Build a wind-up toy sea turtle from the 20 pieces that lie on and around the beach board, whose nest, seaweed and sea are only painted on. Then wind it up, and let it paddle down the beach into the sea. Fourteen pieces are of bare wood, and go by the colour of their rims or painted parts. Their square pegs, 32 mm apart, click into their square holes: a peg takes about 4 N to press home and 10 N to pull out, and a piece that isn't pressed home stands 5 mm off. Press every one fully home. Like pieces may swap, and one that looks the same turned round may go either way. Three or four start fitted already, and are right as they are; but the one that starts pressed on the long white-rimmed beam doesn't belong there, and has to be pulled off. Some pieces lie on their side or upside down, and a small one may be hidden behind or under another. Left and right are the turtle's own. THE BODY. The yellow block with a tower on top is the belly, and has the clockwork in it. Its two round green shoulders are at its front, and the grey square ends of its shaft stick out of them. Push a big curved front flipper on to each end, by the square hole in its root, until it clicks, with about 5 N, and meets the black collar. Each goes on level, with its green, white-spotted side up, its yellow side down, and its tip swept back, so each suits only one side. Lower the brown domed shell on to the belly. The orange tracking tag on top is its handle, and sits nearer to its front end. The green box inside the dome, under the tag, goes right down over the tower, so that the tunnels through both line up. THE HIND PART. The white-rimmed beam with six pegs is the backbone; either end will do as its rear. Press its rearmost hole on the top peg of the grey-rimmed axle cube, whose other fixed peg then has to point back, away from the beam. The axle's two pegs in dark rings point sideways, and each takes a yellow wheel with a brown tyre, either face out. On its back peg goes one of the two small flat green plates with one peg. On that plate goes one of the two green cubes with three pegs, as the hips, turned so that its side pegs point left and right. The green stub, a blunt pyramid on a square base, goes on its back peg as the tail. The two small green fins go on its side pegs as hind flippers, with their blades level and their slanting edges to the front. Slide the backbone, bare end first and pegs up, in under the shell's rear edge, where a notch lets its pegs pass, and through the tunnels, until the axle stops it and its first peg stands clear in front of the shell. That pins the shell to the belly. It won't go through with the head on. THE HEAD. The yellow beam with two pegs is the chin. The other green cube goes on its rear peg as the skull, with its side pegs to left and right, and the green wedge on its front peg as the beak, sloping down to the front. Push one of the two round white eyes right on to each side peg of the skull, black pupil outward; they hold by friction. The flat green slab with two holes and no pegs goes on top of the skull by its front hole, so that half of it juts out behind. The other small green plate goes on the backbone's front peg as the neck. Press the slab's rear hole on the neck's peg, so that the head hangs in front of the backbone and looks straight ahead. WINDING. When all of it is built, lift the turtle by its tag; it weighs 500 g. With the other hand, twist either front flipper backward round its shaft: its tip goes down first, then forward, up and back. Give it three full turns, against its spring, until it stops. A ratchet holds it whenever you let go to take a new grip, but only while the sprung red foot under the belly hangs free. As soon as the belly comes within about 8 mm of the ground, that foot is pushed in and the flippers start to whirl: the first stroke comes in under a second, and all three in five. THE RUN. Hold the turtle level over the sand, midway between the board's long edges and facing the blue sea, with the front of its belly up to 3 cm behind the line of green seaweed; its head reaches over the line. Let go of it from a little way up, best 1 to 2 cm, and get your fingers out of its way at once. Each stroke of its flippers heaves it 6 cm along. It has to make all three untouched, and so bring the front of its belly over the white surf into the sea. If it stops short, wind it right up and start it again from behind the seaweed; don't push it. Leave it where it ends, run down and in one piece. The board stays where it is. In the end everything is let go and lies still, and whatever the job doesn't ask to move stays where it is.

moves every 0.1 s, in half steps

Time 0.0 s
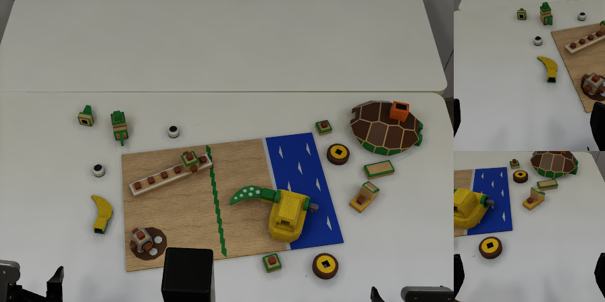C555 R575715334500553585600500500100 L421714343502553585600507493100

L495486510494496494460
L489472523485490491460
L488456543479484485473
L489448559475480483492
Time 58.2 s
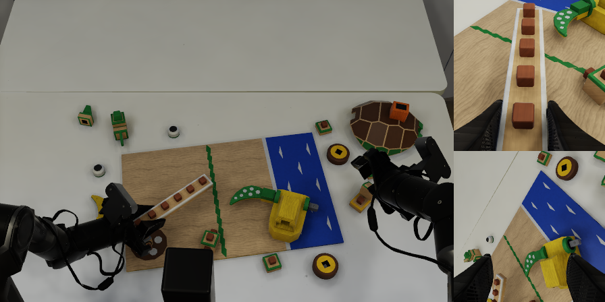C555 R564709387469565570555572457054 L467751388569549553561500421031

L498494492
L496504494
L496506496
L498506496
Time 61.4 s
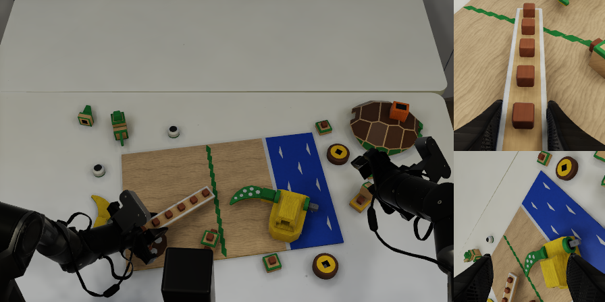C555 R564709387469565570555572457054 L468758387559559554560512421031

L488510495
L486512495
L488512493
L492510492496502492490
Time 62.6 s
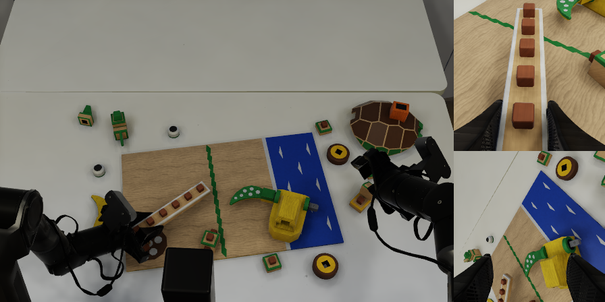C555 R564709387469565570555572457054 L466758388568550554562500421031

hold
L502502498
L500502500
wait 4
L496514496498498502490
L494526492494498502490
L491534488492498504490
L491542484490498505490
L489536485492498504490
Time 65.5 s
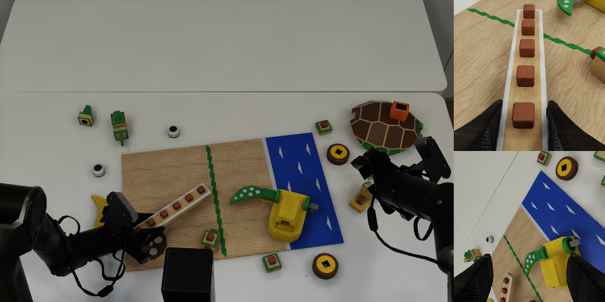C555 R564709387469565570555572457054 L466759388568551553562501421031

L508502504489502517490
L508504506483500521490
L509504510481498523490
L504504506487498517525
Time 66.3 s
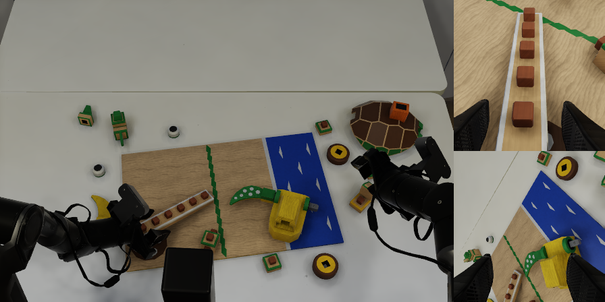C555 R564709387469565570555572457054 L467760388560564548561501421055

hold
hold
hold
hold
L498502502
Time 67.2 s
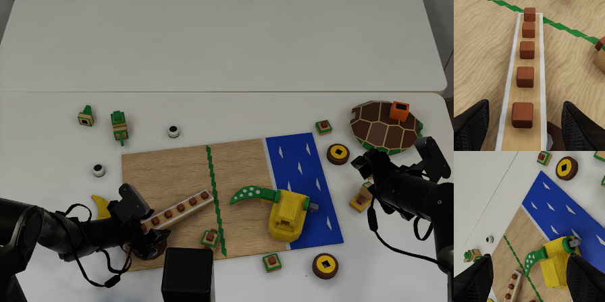C555 R564709387469565570555572457054 L467760389560564548562501421055

L498504498
L498504498
hold
L498504498
L498504498
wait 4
R482518495494492496500 L494496494
R465534492487484491500 L487490489498500502500
R449550487481474485500 L483470483
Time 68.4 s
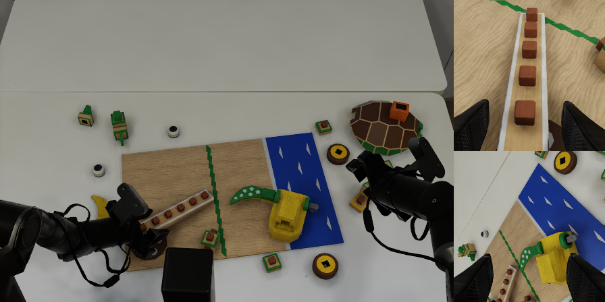C555 R561712386468568565559569457054 L466759388559565548562501422055

R441558481479468481500 L479454477
R457542484485476485500 L485464481
R455540480485474483500 L475462479500498504500
R451546477485472481500 L463454478502494508500
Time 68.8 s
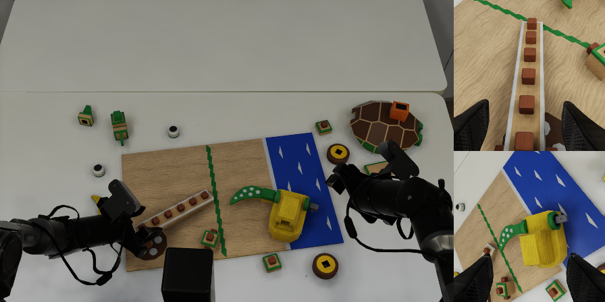C555 R554720384466577553572558462054 L463752386559565549563502422055

R444550473485466477500 L454450505511488513500
R446550473485466475500 L454454533519484519500
R461536478489474481500 L464468538517486515500
R463534478491474480500 L459474554517480521500
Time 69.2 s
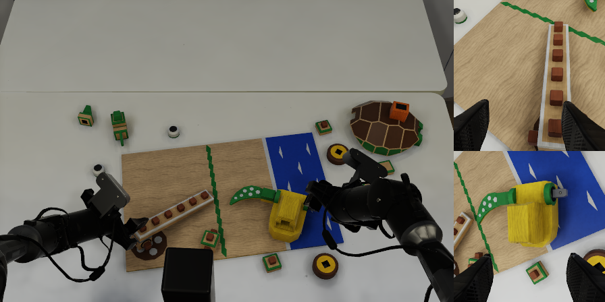C555 R546728379468585541585545472054 L456746389549566558568513428055

R460536474491470476500 L454480567515476525500
R469528480493478482500 L463484552511482521500
R469528478493476480500 L461484546505480524500
R464534474493472476500 L456484545502476528500
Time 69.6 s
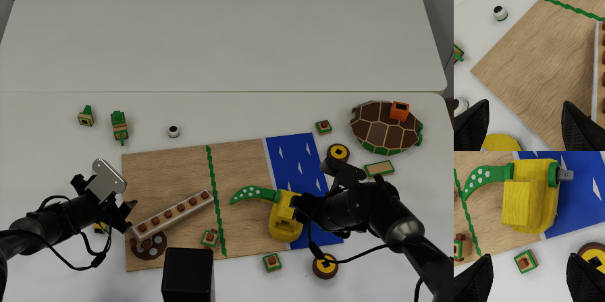C555 R540734376473590533592534483054 L449743398532567566573527437055

R458538468494464472500 L454488537492474533500
R458540466494462470500 L457492520484476533500
R460538468498462470500 L480502493469484526500
R460536468498462470500 L500506470459494520500
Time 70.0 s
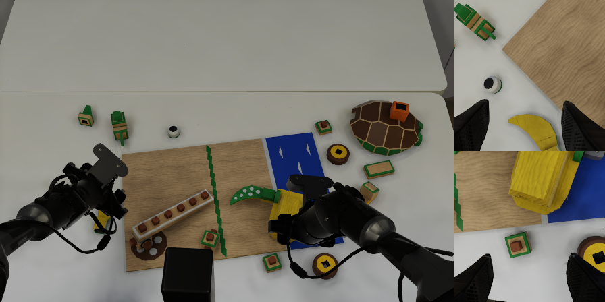C555 R534742370481595526598518505054 L443742401511578562576534444055

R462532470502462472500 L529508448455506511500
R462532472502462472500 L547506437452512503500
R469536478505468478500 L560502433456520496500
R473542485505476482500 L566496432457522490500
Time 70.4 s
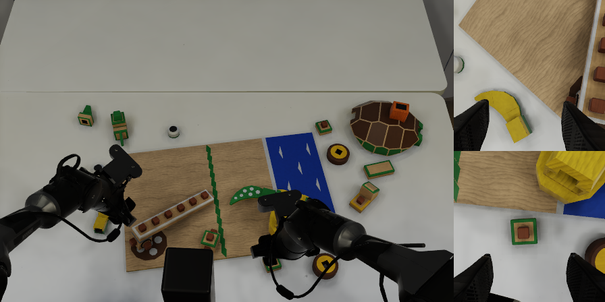C555 R528748365490597524597503526054 L450743391513591540571519433055

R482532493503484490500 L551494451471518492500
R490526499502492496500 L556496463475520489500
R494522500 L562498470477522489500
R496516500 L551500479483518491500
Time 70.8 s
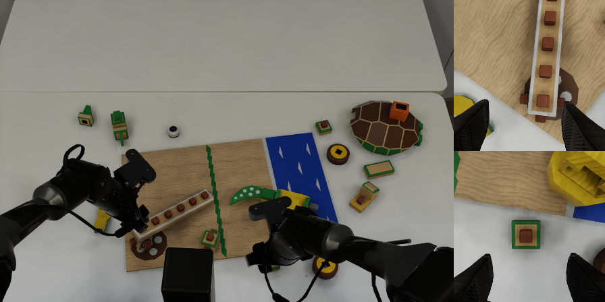C555 R526753365492597524595500530054 L458743385521595524565505424055

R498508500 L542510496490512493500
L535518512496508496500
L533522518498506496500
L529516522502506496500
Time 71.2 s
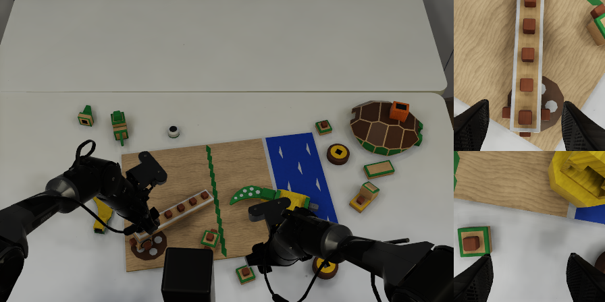C555 R526753365492597524595500531054 L463746385524595518562499422055

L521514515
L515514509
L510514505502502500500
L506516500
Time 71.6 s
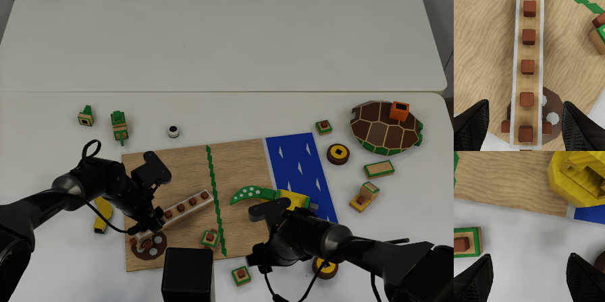C555 R526753365492597524595500531054 L465749387526595519561499421055

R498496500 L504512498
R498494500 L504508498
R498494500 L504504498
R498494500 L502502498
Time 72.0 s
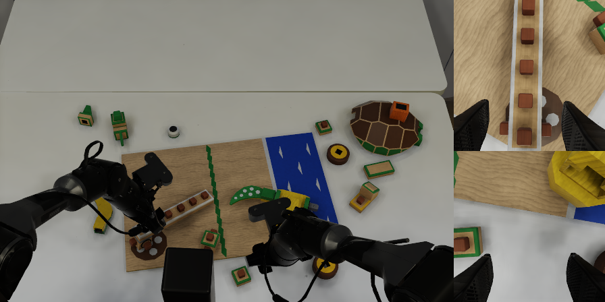C555 R526753365492597524595500531054 L465749387525595519561499421055

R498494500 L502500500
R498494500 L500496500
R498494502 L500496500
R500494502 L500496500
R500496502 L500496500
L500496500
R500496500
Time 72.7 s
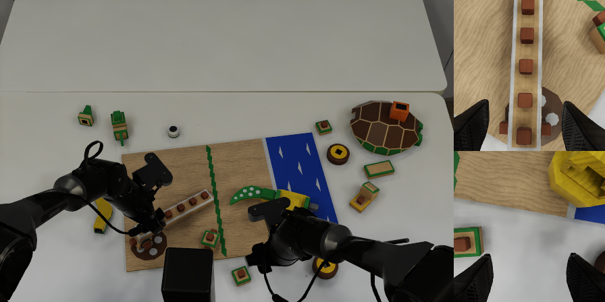C555 R526753365492597524595500531054 L465749387525595518561499421055

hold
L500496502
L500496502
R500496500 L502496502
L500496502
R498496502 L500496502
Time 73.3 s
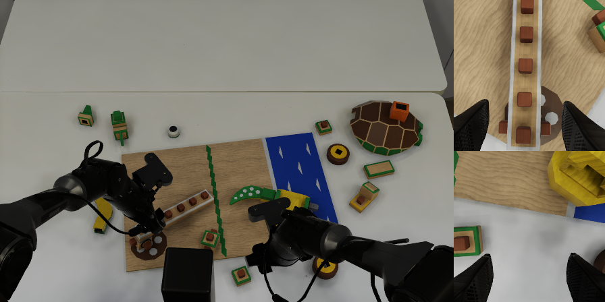C555 R526753365493597524595500531054 L465749386525595518561499421055

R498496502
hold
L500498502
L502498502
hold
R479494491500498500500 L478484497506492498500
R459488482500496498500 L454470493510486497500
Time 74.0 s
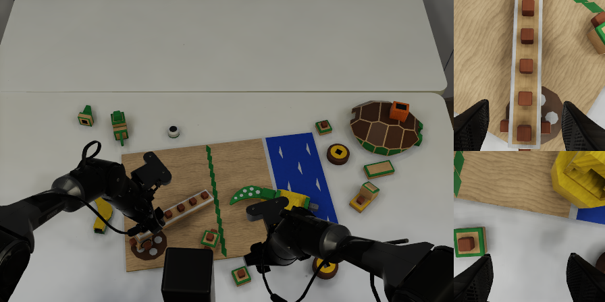C555 R524752365492597524595500532054 L464747386526594520562500422055

R444486473500494498500 L433462484512480495500
R442488469500494498500 L425464480512478495500
R450494469498494496500 L429468478512478497500
R461504478500494498500 L439476475512480497500
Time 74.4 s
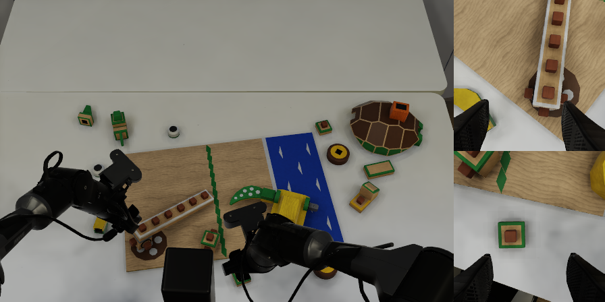C555 R514749360490597524593500536054 L453740384526591531571504430055

R471512488 L446484473510484497500
R480516495 L455490477508486498500
R480514499500498500500 L463492482506488500500
R482512499 L471494486504490500500
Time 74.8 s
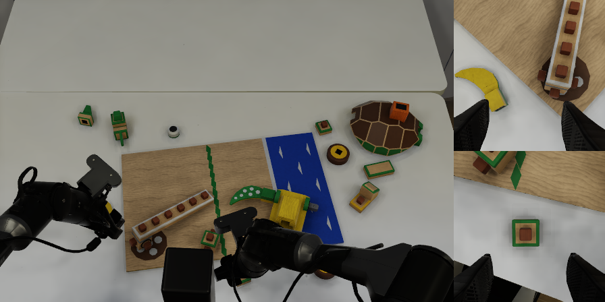C555 R511750358491597524593500537054 L446736381524589538576507436055

R486510501 L481500489502492500500
R492514500 L483504487502494500500
R498518502 L483504487500494500500
R502520502 L481504487502492500500
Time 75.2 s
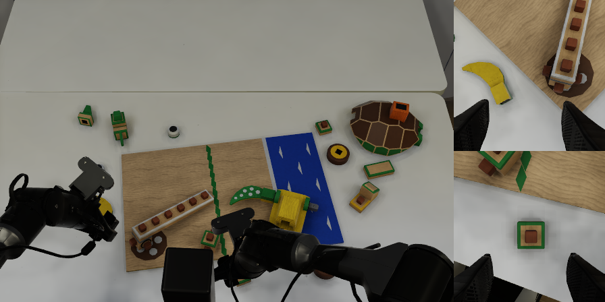C555 R510750358490596524593500537054 L443735379523588541578508438055

R506524502 L483502489502494500500
R506522500 L487504491
R504518500 L492506494
R502512500 L496508496
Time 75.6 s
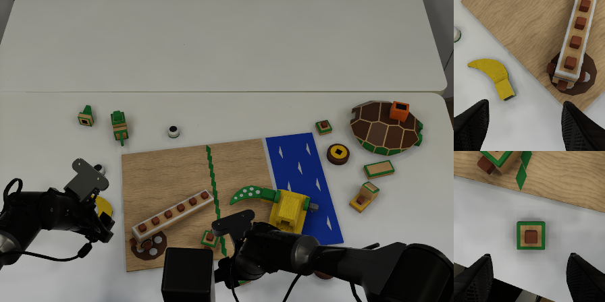C555 R510752358490596524593501537054 L442734379523588543579509440055

R502506500 L498508498
R502506500 L500508498
R502508500 L500508498
R502508500 L498508498
R502508500 L498508498
R502508500 L498508498
R502506500 L498508498
R502506500 L498508498
R502506500 L500508498
R502506500 L500508498
R502506500 L498508498
R502504500 L498508498
R502504500 L498508498
R502504500 L498508498
R502504500 L498508498
R502504500 L500508498
L498508498
L498508498
L498508498
L500508498
L498508498
L498508498
R498528508 L519516511494506500500
R499558516500502498500 L540524526492512500500
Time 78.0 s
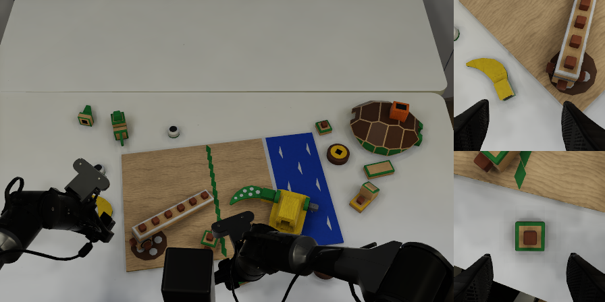C555 R510755358491597524593500538054 L443736379523588541579508439055

R499558516 L542522528492512500500
R499548516 L552528531492514500500
R497538514 L560536535492516500500
R495536514 L568544536490518503500
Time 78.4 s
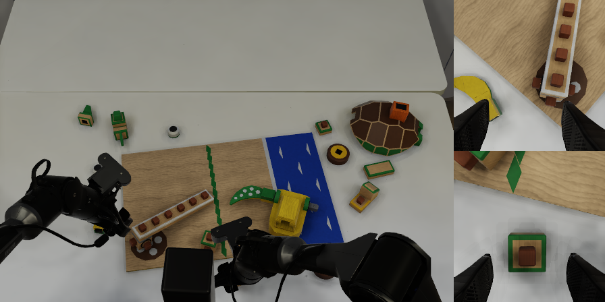C555 R510764361492597524593499537054 L451741384525591533572505431055

R497530510 L570550532490518503500
R498522508 L572554528490518503500
R498516506 L567554524490516503500
R500508506 L561558521492514502500
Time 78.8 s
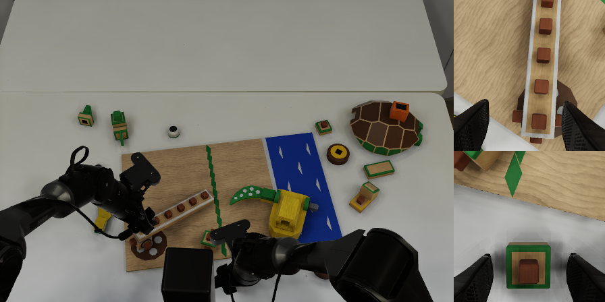C555 R509768361492597524593499537054 L462749388526594523565502424055

R500504504 L551556517494510502500
L543552514496508500500
L527534511
L516530505
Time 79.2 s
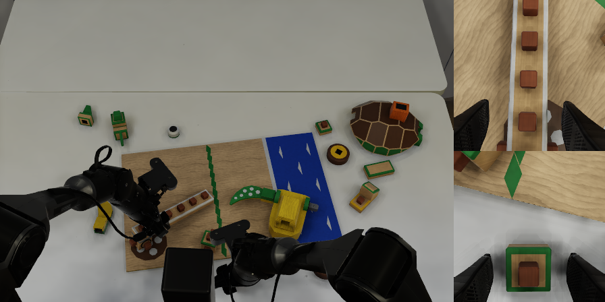C555 R509768362491597524593499537054 L467757389526595519561500421055

L512530503500500500500
L510534501
L506534498
R500496502 L504530498
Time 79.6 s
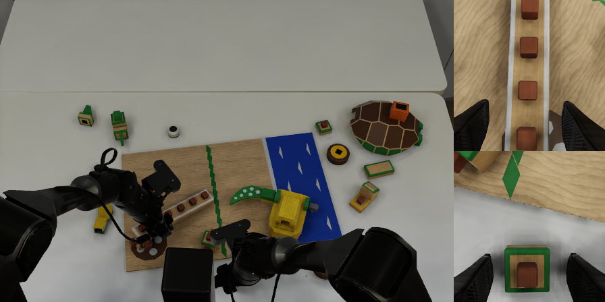C555 R510768362492597524593499537054 L468760390526595520561500421055

R498494502 L504528496
R496492500500500502500 L504526496
R496492500 L504522496
R496492500 L504520496
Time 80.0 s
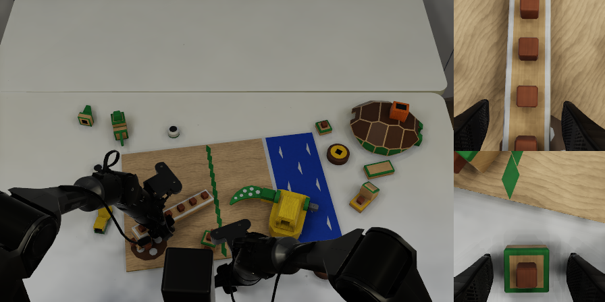C555 R510768362492597524593499537054 L469762390526595520561500421055

R496492500 L502516494
R496492500 L502514494
R498494500 L500508496
R498494502 L500504498
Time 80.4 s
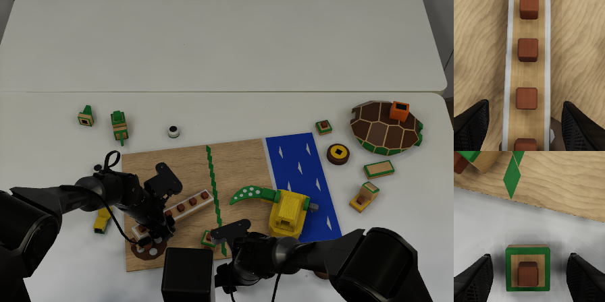C555 R509768362491597524593500536054 L469763390526595520561500421055

R498496502500500500460 L500506498498500502460
R500496502500500500460 L500506496498500502460
R500496500500500500460 L500506496498500502460
R500498500500500500470 L500506498498500500470
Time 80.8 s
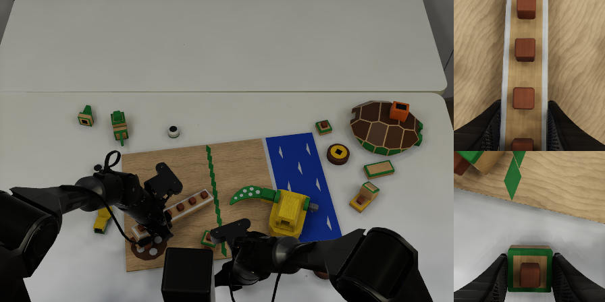C555 R509767362491597524593500537030 L469763390526595520561500421031

R500498500500500500470 L500506496498500500470
R500498500500500500470 L500506496498500500470
L500506498
L500506496
L500506496
L500506498
L500506498
L500506498
L500506496
L500506498
L500506498
L500506498
L500506498
L500506498
L500506498
R498486502 L500492498
R498474502 L500480500500500502490
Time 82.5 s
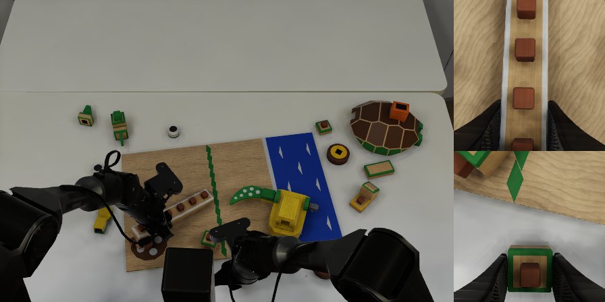C555 R509766362490596524593500537030 L469763390526595519561500421031

R500458498498500502490 L500464500500498500490
R502446496498500504490 L498446502
R503442486497500516490 L494442506504486496490
R503442476496498528490 L491446511504474494490
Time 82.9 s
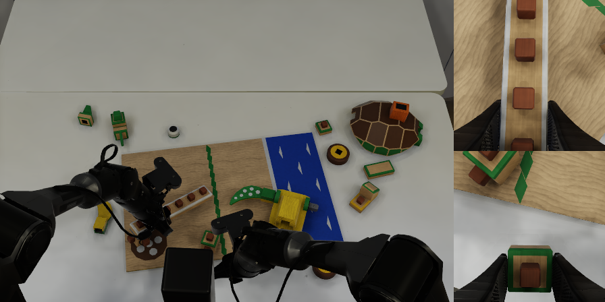C555 R509757361485596524593506537030 L469757390525595519564498423031

R501442474498498538490 L485464511504462492490
R497444476502500544490 L483476511503456490490
R469452490509504546490 L483482511503454488490
R446460501515506547490 L483484511503452486490
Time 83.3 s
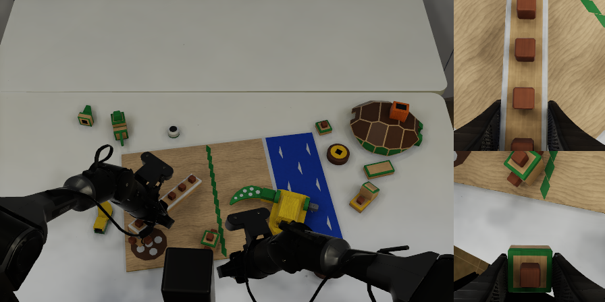C555 R507747358463589525589528536030 L467754390525594523580494440031

R427474516516510543490 L485482511503456486490
R417480525516512539490 L487480511503460486490
R423488524512512531490 L489482511505468490490
R423490526514516531490 L489482511505464488490
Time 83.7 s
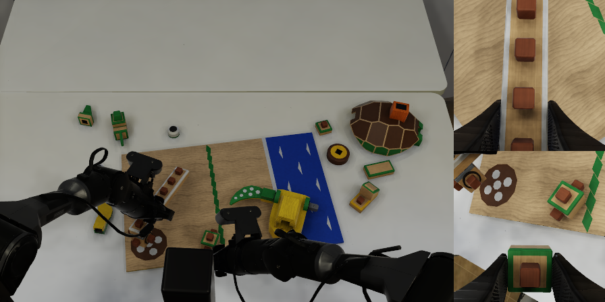C555 R495744361447578534584543533030 L465753391525593528591488460031

R417486529516518535490 L487482511505460486490
R439488523514514527490 L488482509505470488490
R443484525514518527490 L489482511505470488490
R441482527516522531490 L489480511505466486490
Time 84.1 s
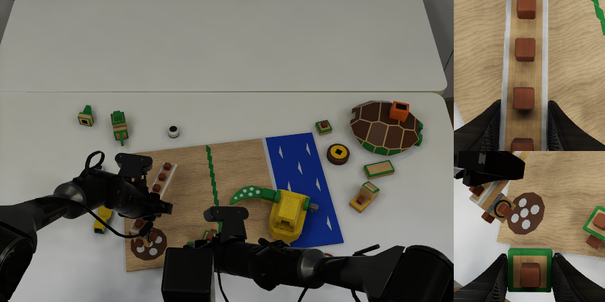C555 R485742365439566545579554528030 L464752392525591532596482477031

R442480531522528535490 L487478511503458482490
R448478533526530535490 L487478511503456480490
R462476532526532533490 L487478511505456480490
R472476532528532532490 L487478511505456480490
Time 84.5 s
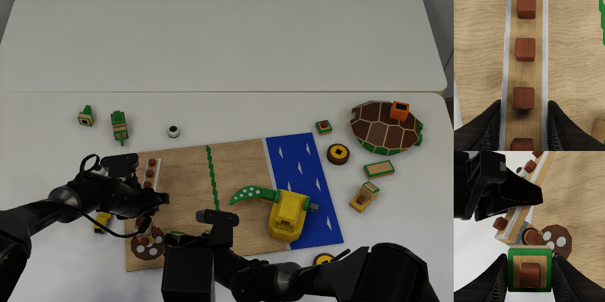C555 R477739370438548562573564524030 L462750392525590537596473501031

R483476527530534530490 L487478511505456478490
R491476523530534528490 L487478511505456478490
R499476520529534524490 L487478511505456476490
R505478518529532520490 L486476509505456476490
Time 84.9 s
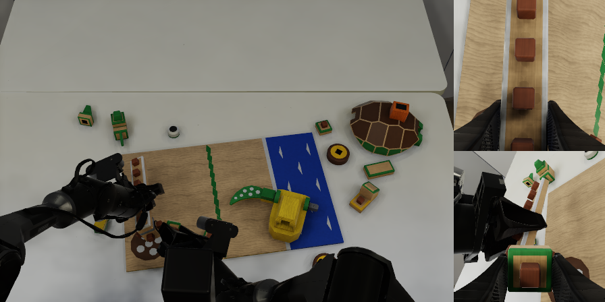C555 R475735373445528579567571521030 L460748393525587542589462526031

R501488526525526515490 L486476509505458476490
R496498530519518509490 L488476509505460476490
R493502526510510505490 L490480509505472482490
R489506517506502502490 L490480509505472482490
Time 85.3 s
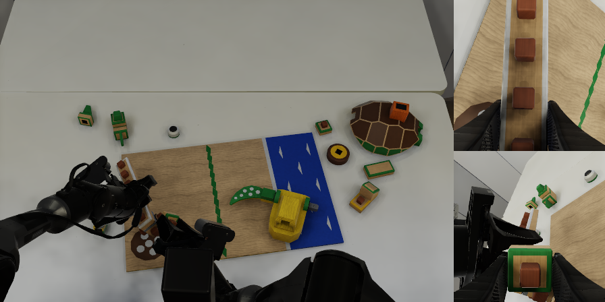C555 R474735377451519585566572521030 L458747393525585546577454544031

R487510511502498500490 L490480507505470480490
R488508507 L492480506505474484490
R492506502 L492480506505472482490
R496506500 L490478507505468478490
